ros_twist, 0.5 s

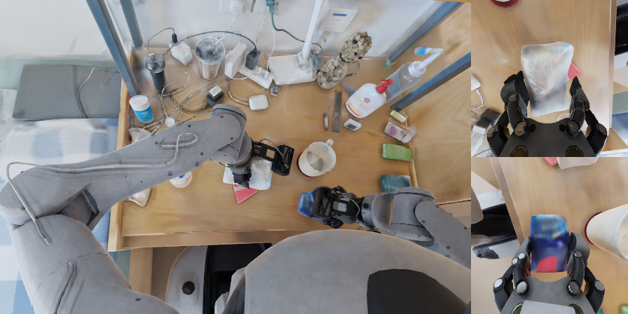R 199 -139 49, 15 55 -82, 97 -26 0, 69. L 294 44 66, -11 -37 -92, -96 27 0, 80. Camera 139 182 834, 24 -12 -96, -3 -99 12

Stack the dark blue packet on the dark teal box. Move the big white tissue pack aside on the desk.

right_twist: {linear: {x: 0.034, y: -0.249, z: 0.015}, angular: {x: -0.06, y: 0.04, z: -1.08}}
right_gripper: {position: 0.043}
left_twist: {linear: {x: -0.107, y: -0.146, z: 0.017}, angular: {x: -0.07, y: 0.02, z: -0.04}}
left_gripper: {position: 0.059}
